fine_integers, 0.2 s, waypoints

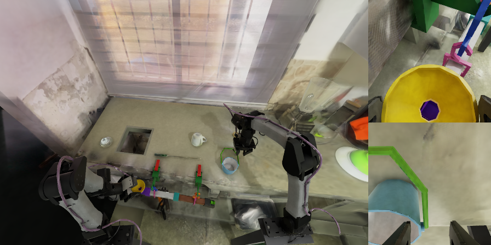R 334 -260 98, -21 1 -98, -13 -99 2, 31. L 227 315 -28, 28 -72 -63, -94 -33 -5, 76. Camera -79 64 875, 64 -3 -77, -4 -100 0
33378,-25966,9764,31129,-2094,-3321,3114,22660,31550,-2793,20085,-14570,9971,7568

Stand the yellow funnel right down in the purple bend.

33583,-25547,7617,31337,-2085,-2775,3028,22334,31288,-3529,20053,-14456,9850,6450
